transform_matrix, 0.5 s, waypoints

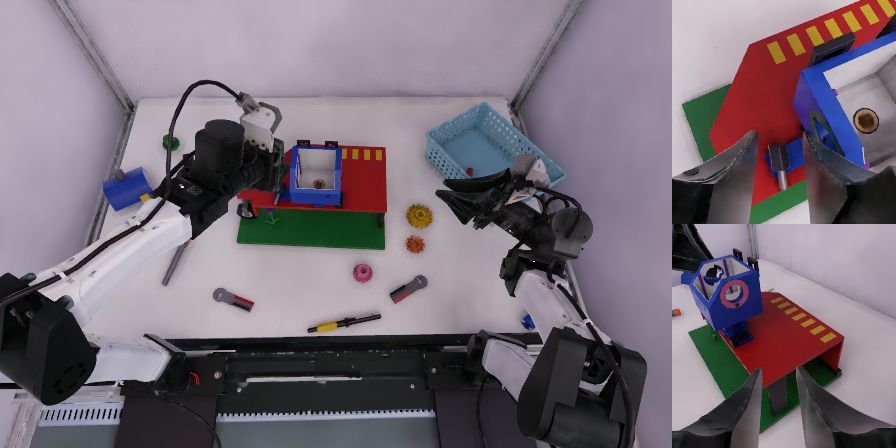R 291 -233 253, 61 78 13, 79 -61 -1, 25. L 376 93 216, 78 -44 -45, -48 -88 4, 31. Camera -89 -10 837, 47 -2 -88, -2 -100 1
right matrix: -0.068 0.788 0.611 0.291 -0.109 -0.615 0.781 -0.233 0.992 -0.014 0.128 0.253; gripper: 0.025
left matrix: 0.409 -0.476 0.778 0.376 -0.184 -0.878 -0.441 0.093 0.894 0.037 -0.447 0.216; gripper: 0.031

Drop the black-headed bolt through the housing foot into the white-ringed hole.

right matrix: -0.069 0.789 0.611 0.291 -0.109 -0.615 0.781 -0.233 0.992 -0.013 0.128 0.253
left matrix: 0.772 -0.477 0.420 0.375 -0.315 -0.861 -0.398 0.105 0.552 0.175 -0.815 0.186; gripper: 0.030
